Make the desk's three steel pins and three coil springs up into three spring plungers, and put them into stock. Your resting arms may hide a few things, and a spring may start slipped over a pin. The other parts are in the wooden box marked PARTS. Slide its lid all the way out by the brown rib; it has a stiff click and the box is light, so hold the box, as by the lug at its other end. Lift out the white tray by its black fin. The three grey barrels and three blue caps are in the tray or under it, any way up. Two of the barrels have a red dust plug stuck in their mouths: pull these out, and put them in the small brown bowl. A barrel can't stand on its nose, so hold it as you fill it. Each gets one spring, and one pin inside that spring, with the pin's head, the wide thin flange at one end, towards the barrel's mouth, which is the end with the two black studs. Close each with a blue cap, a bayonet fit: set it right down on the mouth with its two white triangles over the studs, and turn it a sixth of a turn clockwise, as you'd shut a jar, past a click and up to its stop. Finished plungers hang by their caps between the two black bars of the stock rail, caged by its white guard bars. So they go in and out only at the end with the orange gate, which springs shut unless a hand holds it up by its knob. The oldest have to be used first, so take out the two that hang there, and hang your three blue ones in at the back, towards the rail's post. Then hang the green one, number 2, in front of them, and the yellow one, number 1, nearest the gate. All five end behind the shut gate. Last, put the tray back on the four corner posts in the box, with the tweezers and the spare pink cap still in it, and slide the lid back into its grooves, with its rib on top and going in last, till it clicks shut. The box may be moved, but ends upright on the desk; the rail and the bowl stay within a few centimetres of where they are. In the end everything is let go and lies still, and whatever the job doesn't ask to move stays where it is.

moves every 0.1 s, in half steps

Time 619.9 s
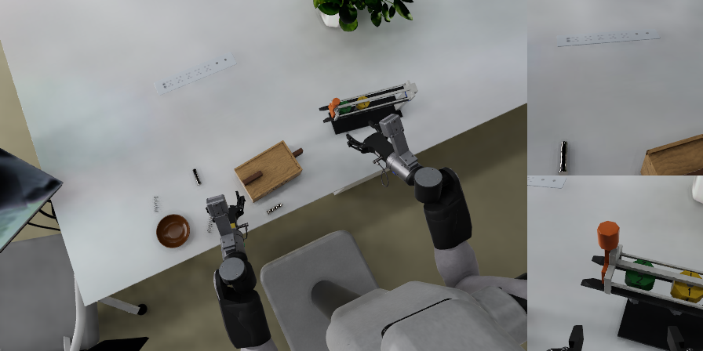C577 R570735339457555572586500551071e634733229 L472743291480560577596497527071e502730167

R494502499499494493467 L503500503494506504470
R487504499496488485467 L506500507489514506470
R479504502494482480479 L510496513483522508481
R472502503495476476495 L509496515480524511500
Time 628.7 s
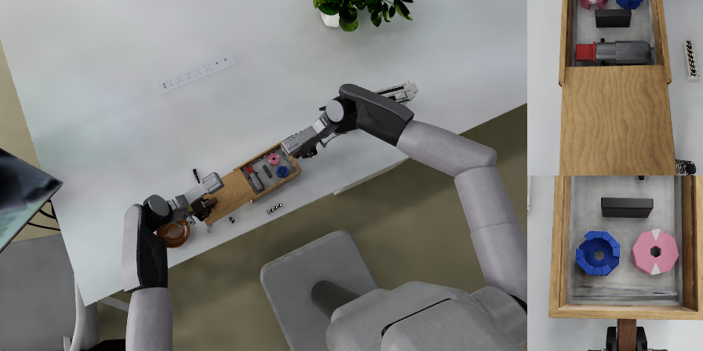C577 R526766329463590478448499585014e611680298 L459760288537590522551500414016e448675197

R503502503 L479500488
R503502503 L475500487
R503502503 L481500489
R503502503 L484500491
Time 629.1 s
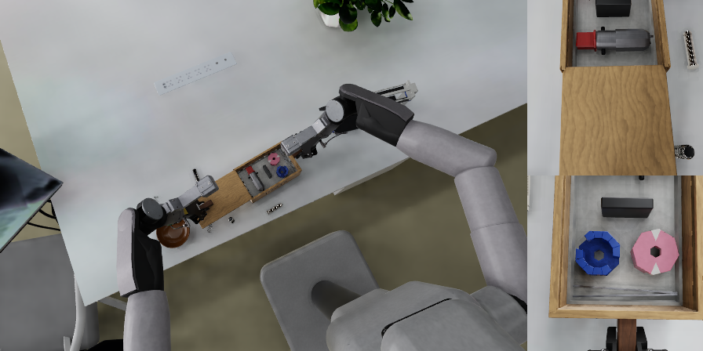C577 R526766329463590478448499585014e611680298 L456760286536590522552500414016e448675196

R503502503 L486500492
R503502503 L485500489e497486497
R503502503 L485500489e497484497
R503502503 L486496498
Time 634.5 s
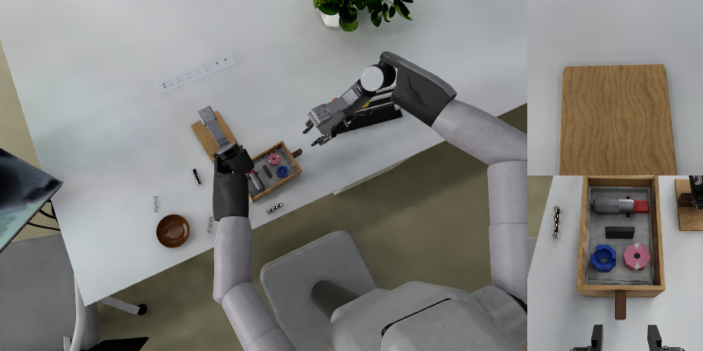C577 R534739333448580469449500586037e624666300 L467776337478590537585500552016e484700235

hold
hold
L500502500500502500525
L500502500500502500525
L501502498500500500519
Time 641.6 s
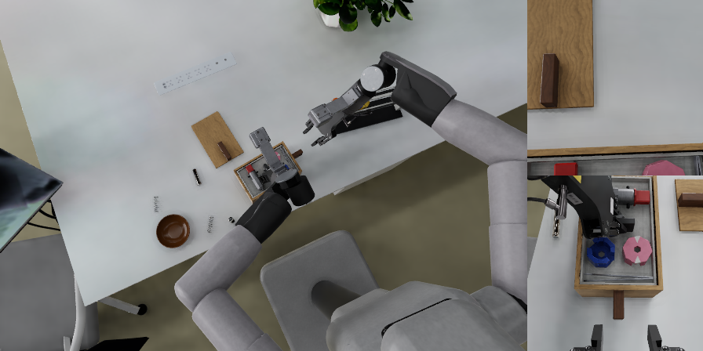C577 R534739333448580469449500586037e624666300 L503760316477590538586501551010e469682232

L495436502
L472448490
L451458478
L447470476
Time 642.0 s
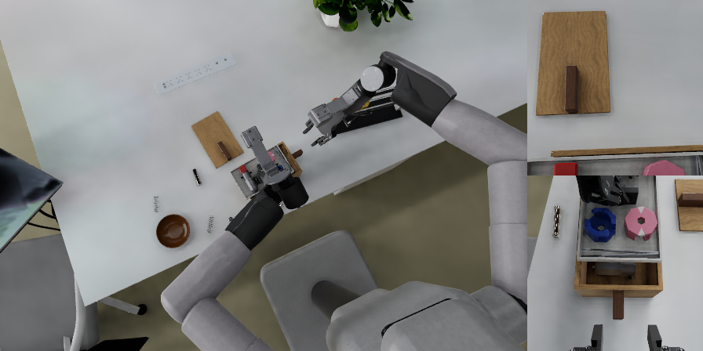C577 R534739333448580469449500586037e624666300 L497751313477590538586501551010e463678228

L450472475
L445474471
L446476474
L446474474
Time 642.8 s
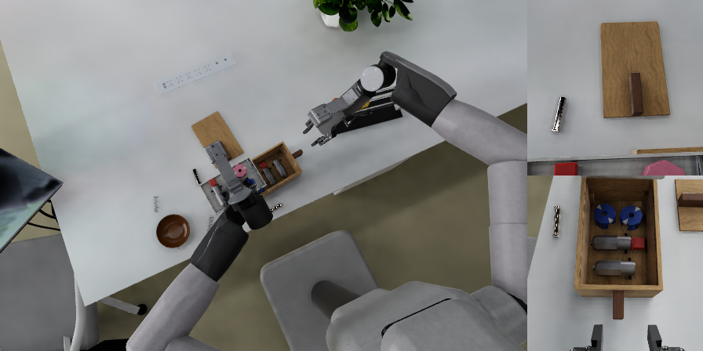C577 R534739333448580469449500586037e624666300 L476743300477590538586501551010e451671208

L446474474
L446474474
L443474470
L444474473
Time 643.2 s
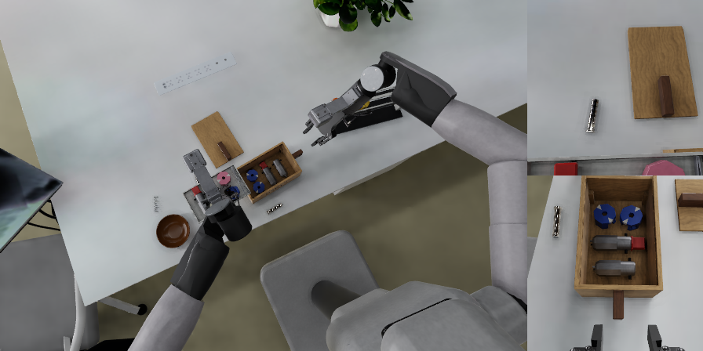C577 R534739333448580469449500586037e624666300 L466740295477590538586501551010e448669199

L445478471
L441480469
L443482470
L443486470
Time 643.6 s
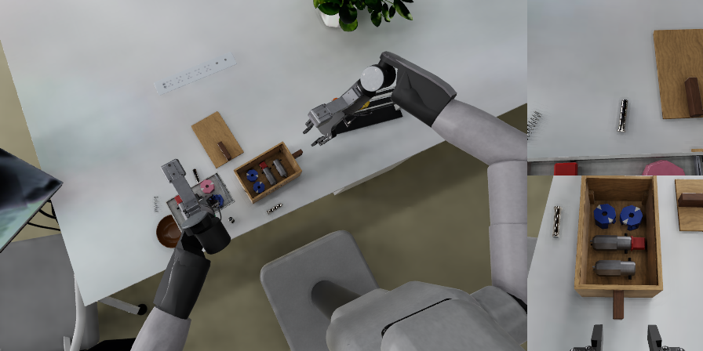C577 R534739333448580469449500586037e624666300 L454737288477590538586501551010e446666187

L440490469e498502445
L441492469e501504450
L443502466
L442508463
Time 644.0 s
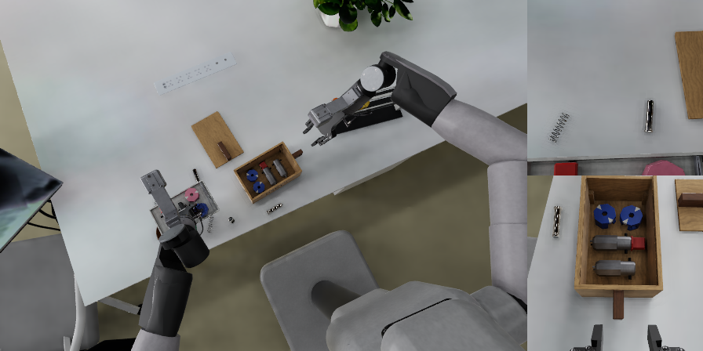C577 R534739333448580469449500586037e624666300 L444736282477589539587500550010e446666179

L443508466
L445514467
L442522463
L446522463
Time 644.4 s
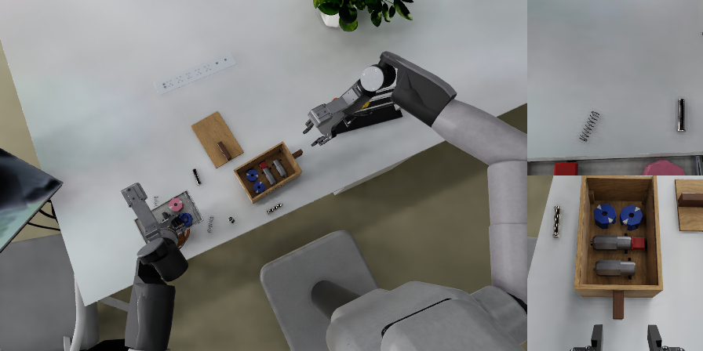C577 R534739333448580469449500586037e624666300 L433739276477589539586500550010e447666171

L448526464
L448532464
L451532463
L453534464
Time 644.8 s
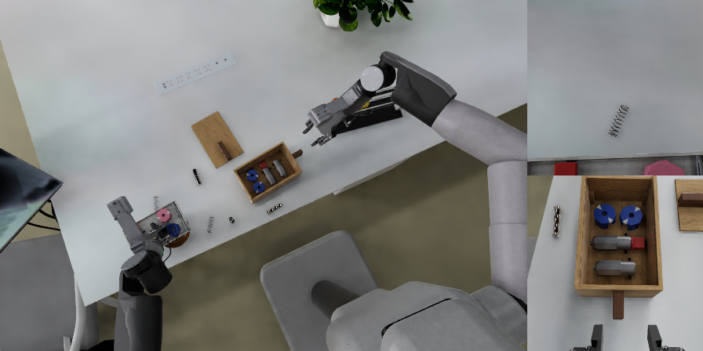C577 R534739333448580469449500586037e624666300 L422746268477589539586500550010e448665166

L452538465
L454536466
L454536466
L449538466
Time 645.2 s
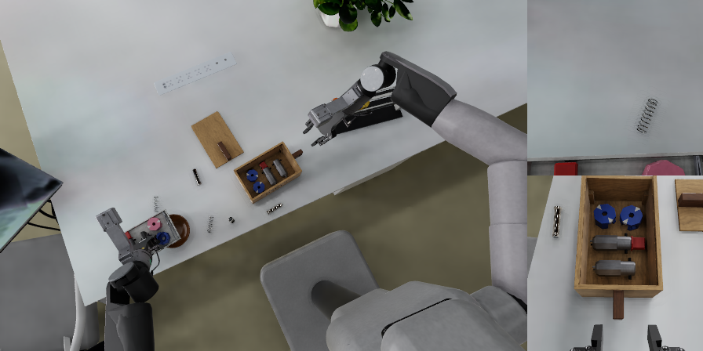C577 R534739333448580469449500586037e624666300 L413753262477589539587500550010e448665164

L454538466
L454538466
L452538465
L456536467
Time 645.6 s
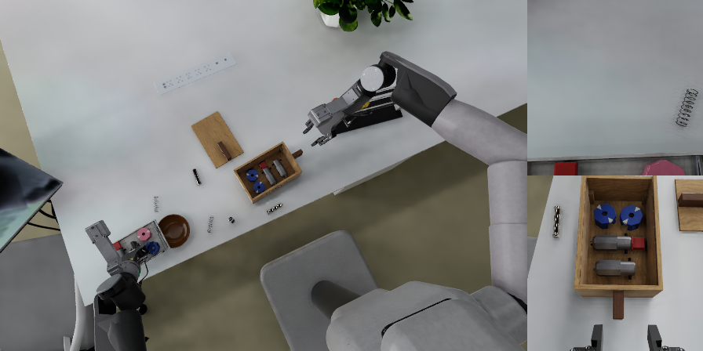C577 R534739333448580469449500586037e624666300 L403761256477589539586500551010e448666164

L457538468
L456536471
L458534470
L473520481
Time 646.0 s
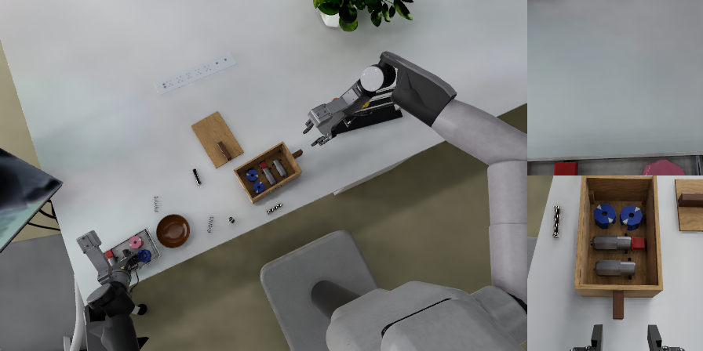C577 R534739333448580469449500586037e624666300 L396767251477589539586500551010e448667165

L483520488
L486522492
L487524490e501516503
L488518492e502516501
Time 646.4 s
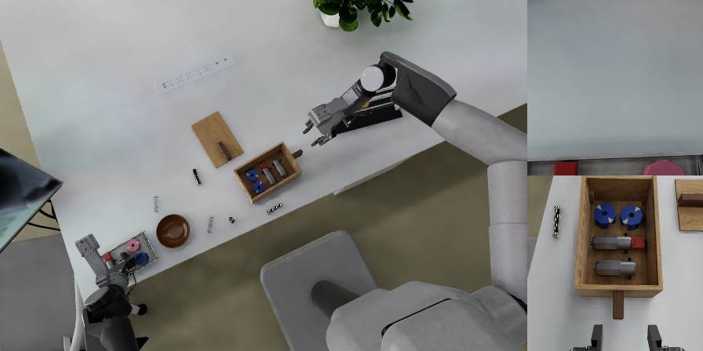C577 R534739333448580469449500586037e624666300 L392772248477589538586501551010e448669167

L492516494
L495514498
L497512501
L499512502
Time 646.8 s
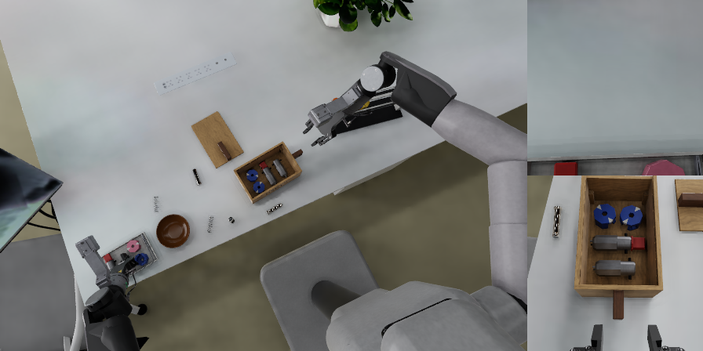C577 R534739333448580469449500586037e624666300 L391774248477589538586500551010e448671168

L500514500
L500508500
hold
hold
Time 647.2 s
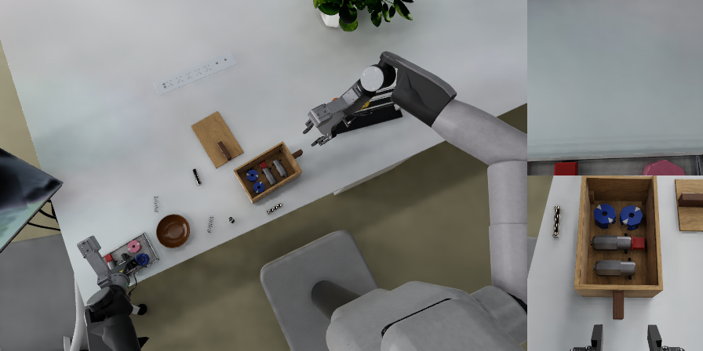C577 R534739333448580469449500586037e624666300 L391776248477589538586501551010e448672168

hold
R504504502504508495506 L500502500502500501517
R509506504506518492506 L500502500502500501517
R520508505509526491500 L503502499500500500514
R525512507510530491500
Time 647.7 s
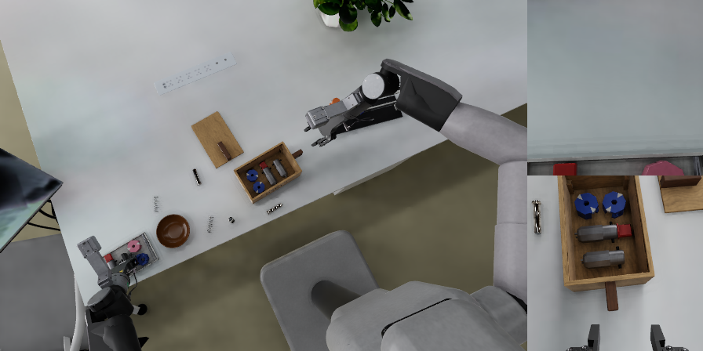C577 R536741335449584482462497593042e630664299 L391776248476589539586501551026e448672168

R527512503510532491500
R524512504510534491500
R523512502511532496500
R523510502510532498500
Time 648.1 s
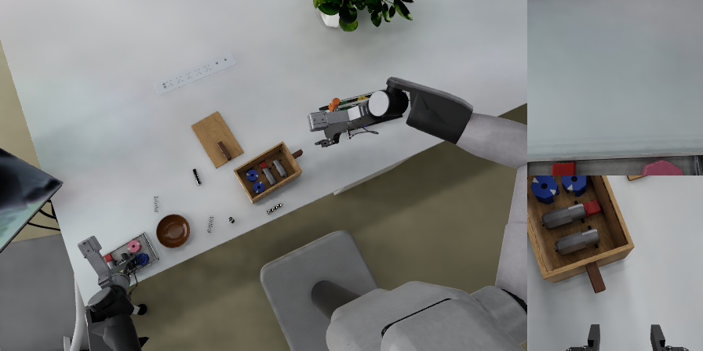C577 R540743337451587502487490599042e640664297 L392776248476589539586501551026e448672168

R525514502510534498500 L498484499
R522514501511534500500 L498468499
R522516499510532502500 L513450515501504498500
R522516499510532502500 L530442526501508498500
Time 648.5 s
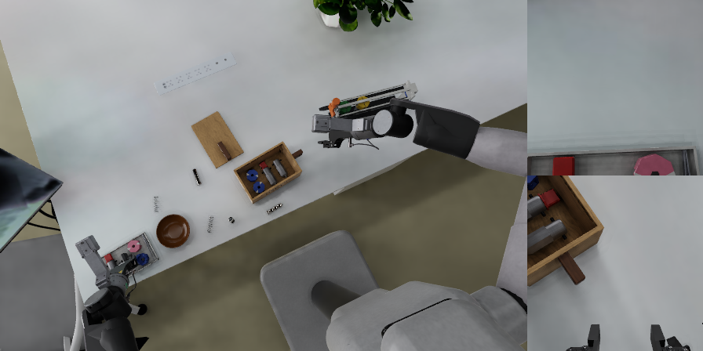C577 R544746339453586523513481597042e647668294 L394770248478590538587500550026e448669166

R515512496505520502500 L522456525502506501500
R511510494503514503500e516526488 L531472529502508501520
R514508504507518503500 L547480536501512498520
R516514498507520503500 L560478547502516496512
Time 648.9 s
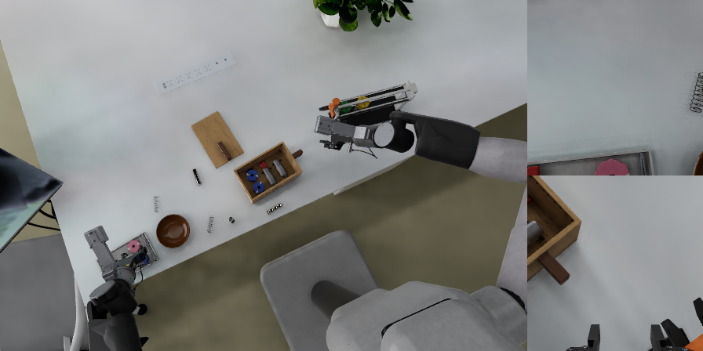C577 R547747340455583534527476593042e650673292 L402765254482590540590499543044e448668164

R511512496503514503500 L538484532501510498500
R512510497503514503500 L540484533500510500500
R514508504506518505500 L550482540500514500500
R513512499507518508500 L563478550503516497500
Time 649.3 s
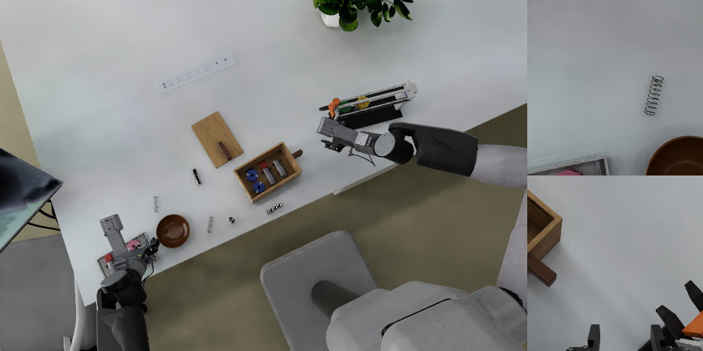C577 R549748340457579543539473588042e652676290 L412762260487590541593498536045e448668165

R512510499505512504500 L540484533503510499500
R512510497505514504500 L539484531503510499500
R514506504507518508500 L551482538501514498500
R514514498505518509500 L562478547503516499500
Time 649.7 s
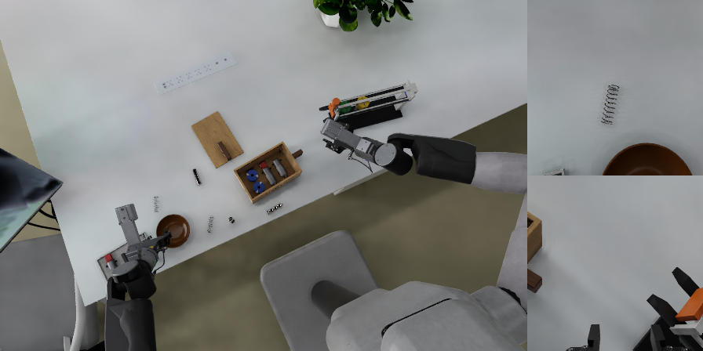C577 R551749341458575551548471583042e654679288 L420760265491590542596496529045e448668167

R512512499504512506500 L539482535503510499500
R510510498504512506500 L538484532503510499500
R514508504507516508500 L550482540503514499500
R515512500509518510500 L563480546503516497500
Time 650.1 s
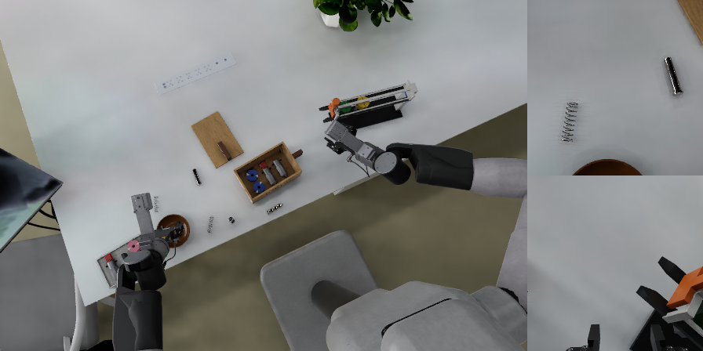C577 R553751342461569561561470574042e655682287 L432757273496590544598495519045e447669170

R512510499506512507500e506522487 L540484533503510499500e499514513
R512512497504512506500e506522487 L541484531503510499500e501516513
R514510502509516510500 L553486534501512498500
R514514498508516512500 L563484541503516499500
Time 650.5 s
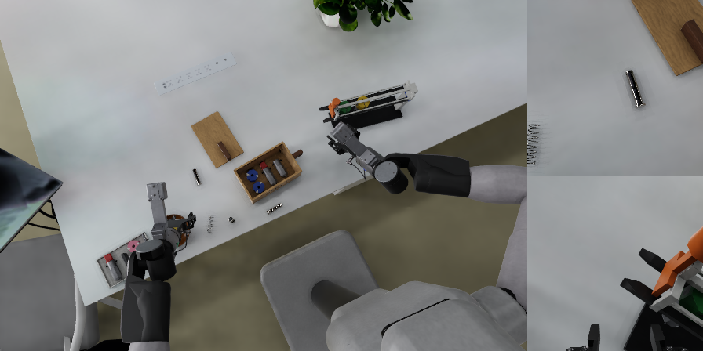C577 R556752343463562569570470564042e656686284 L441755280500590545599494511045e447672173

R509514495503510508500 L543484532503512499500
R508512497506510507500 L541482531503510499500
R512508503510514511500 L550480540505512498500
R513516499508514512500 L563478546505516498500
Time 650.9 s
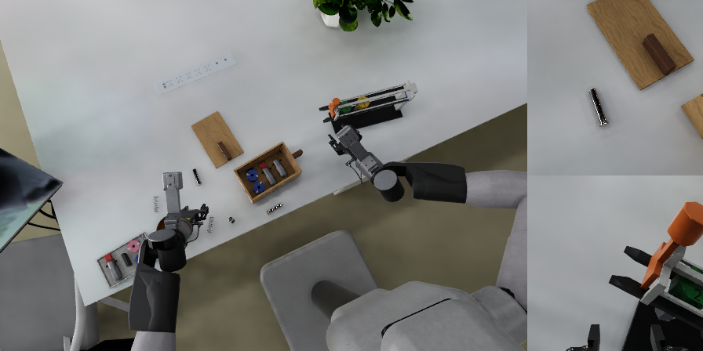C577 R557752344465556575577472557042e656689283 L450752285504589546600493504045e447673177

R512516497503510508500 L541484531503510499500
R512514499505510509500 L543482532503510499500
R514510504510512513500 L551482538504512500500
R515518500510512513500 L563478546505516498500
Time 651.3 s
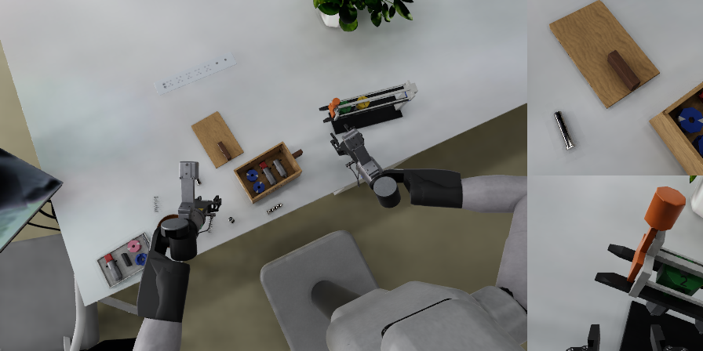C577 R560754345467547582585477547042e656693281 L461749293510588547599492494045e447675183

R512516497505508509500 L541484531503510499500
R511514496505508509500 L540482533504510500500
R514510504510512513500 L549480537504512500500
R515518500509512515500 L561478545505516498500
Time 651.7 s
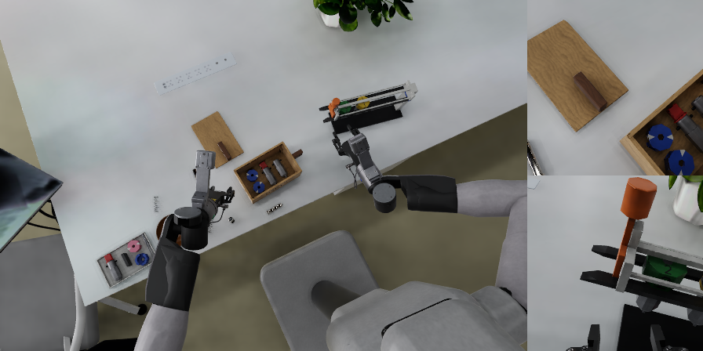C577 R562755345469538587590483540042e655696280 L471747299515587548599491486045e447676189

R512516499505508509500 L541484531505510498500
R512514499505508509500e499524482 L539484531504508500500
R512508503511510516500e498530479 L549482537504512500500
R517518501510510517500 L564478544507516499500
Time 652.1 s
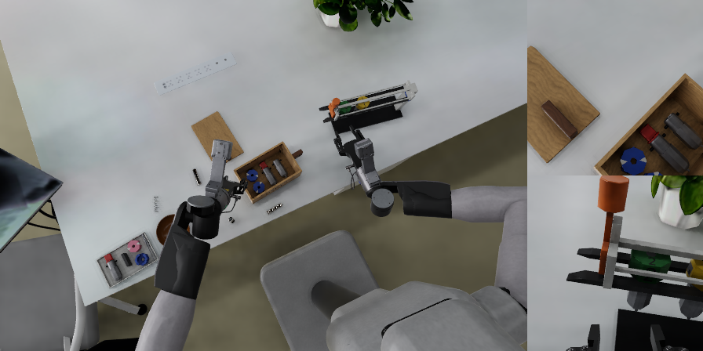C577 R564756346471530591593489534042e654701277 L480744305519585549597491479045e448677195

R513516499505506509500 L539484531504510500500
R513512501507506510500 L540484529504510500500
R512506503511508516500 L547482536505512498500
R517516501511510516500 L562480543505514498500
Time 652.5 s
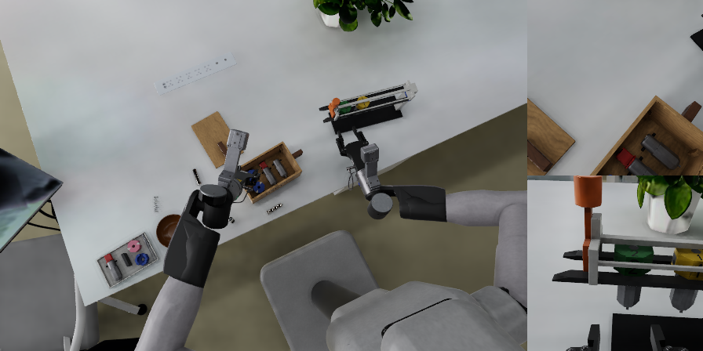C577 R566757346474520594596498527042e653705275 L491741312524583550595491470045e450678203

R511512500507506510500e495528476 L539486531504508500500
R504510500e503518479 L542486530506510501500e508486532
R504506500 L549484537506512501500e511486540
R503504499 L561478540507514499500
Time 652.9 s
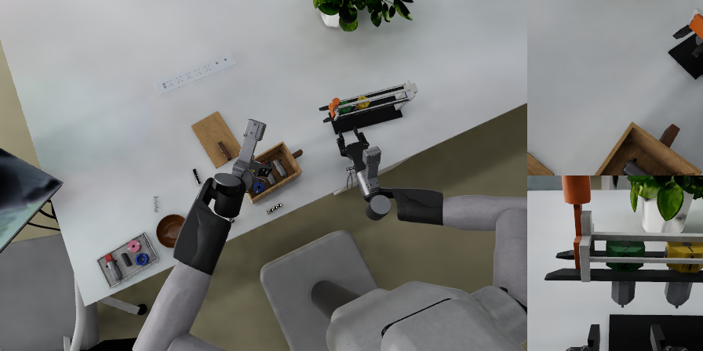C577 R567759346475518595597500526042e652708272 L501738319528581551592492462045e453677210

L540484529504508500500
L540486529504508500500
L549482537506512501500
L562478543507514499500
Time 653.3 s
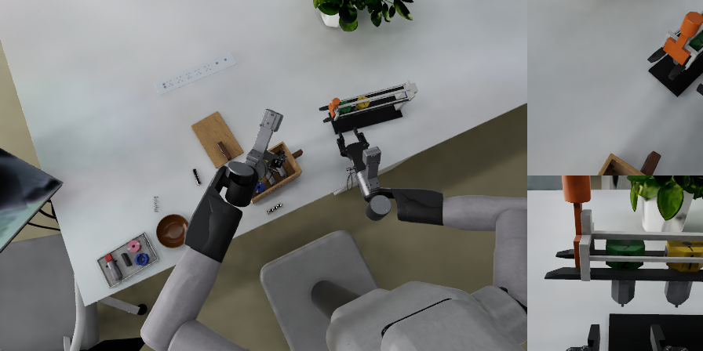C577 R567759346475518595597500526042e652708272 L509736324532580551590493456045e455677216

Re504510486 L540484529507508499500
Re505512485 L540486529506508501500
R504504500 L550486535506512501500
L564478542507514499500
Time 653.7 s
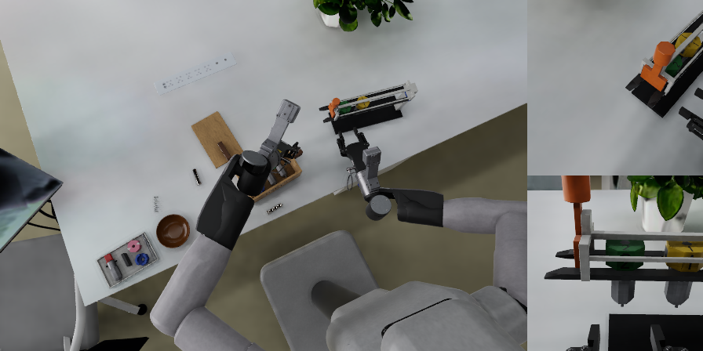C577 R567759346475518595597500526042e653709270 L521733332537577552585494448045e460677224

L538484528506508501500
L540484529506508501500
L550484535507512499500
L561480540509514500500
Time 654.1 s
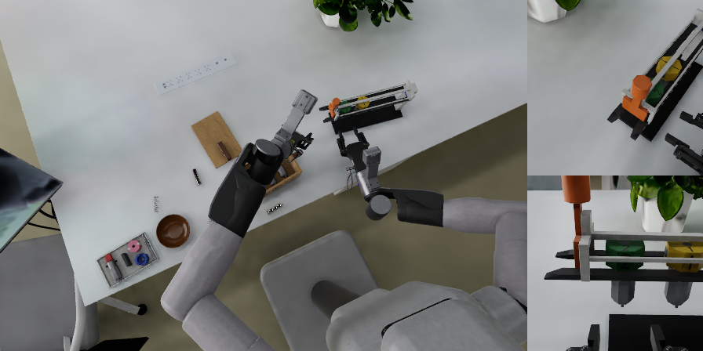C577 R567759346475518595597500526042e653710270 L530730338541574553581496442045e465676231

Re503508488 L538486528506508501500
Re502510486 L531488523504506500500
L529488524504506500500
L531488523504506500500
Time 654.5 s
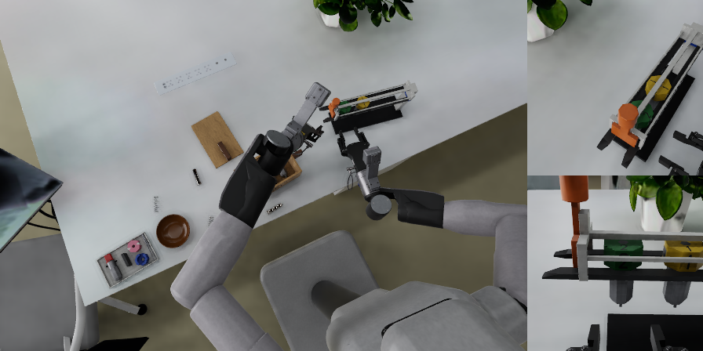C577 R568759347475518595597500526042e653711268 L537728343544572554578498438045e470675236

L525490518504504502500
L518492514504504502500
L514492513
L510494511503504499500
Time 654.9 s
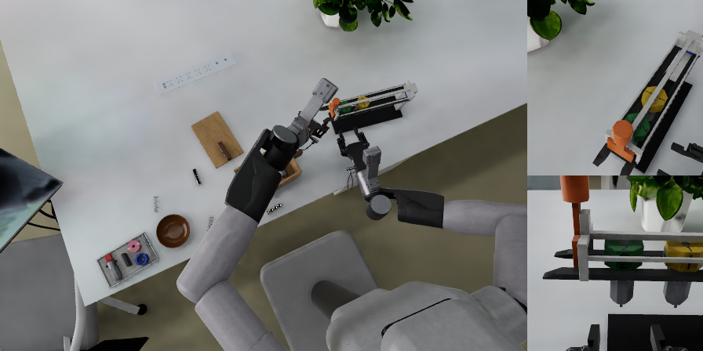C577 R568759347475518595597500526042e653711268 L541727345545571554577499436045e473675238

L513492510
Re500508489 L511494509502502501500
Re501508487 L514492508
L508494506502502501500
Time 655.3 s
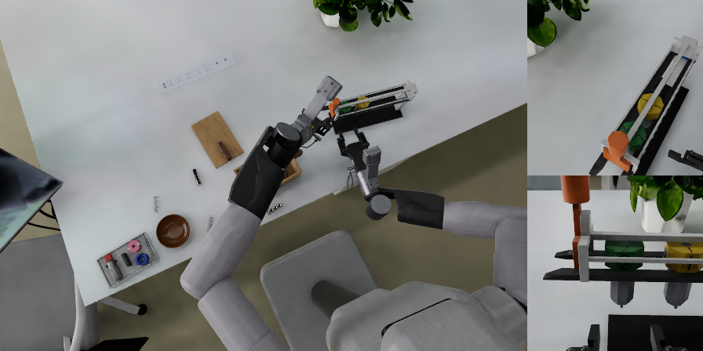C577 R568759347475518595597500526042e654712267 L543727347546570554576500435045e474674240

L502496505
L500496504
L501496503
L502496501
L500496500
L499496502
L499496502
L499496502
L499496502
L499496502
L499496502
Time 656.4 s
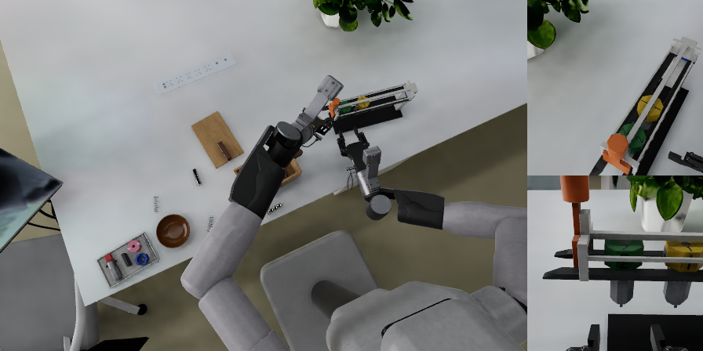C577 R568759347475518595597500526042e654712267 L544726347547570554576500435045e475674240

hold
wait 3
L516504518
L533508534
L544512539
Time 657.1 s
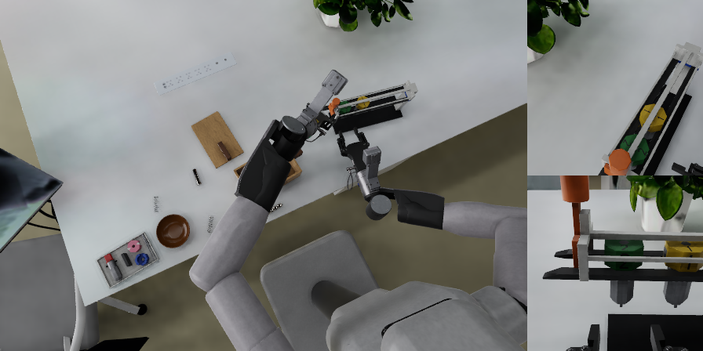C577 R568759347475518595597500526042e654712267 L547727352547570554576500435045e480674243

L538512537
L530510531
L524508526
L514506517
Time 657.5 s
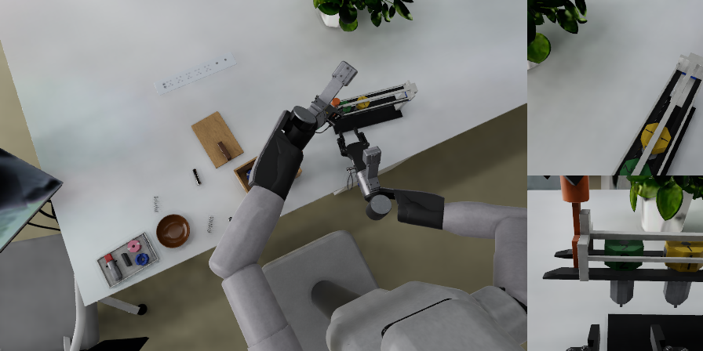C577 R568759347475518595597500526042e654712267 L553729358547570554575500434045e489674248

L509510510
L507512510
L510514507
L509514504
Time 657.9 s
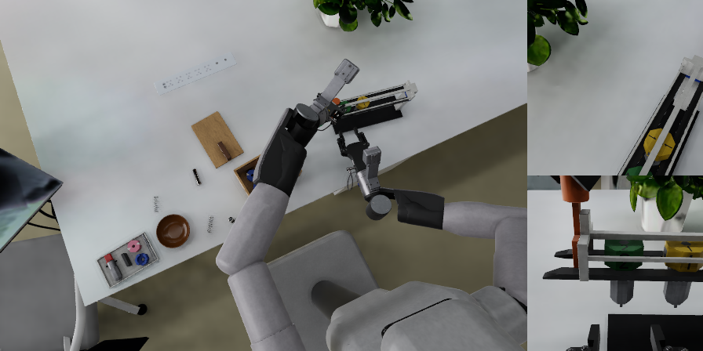C577 R568759347475518595597500526042e654712267 L554730360546570554576501435045e491674250

L507516503
L506516505
L507518503
L505512502
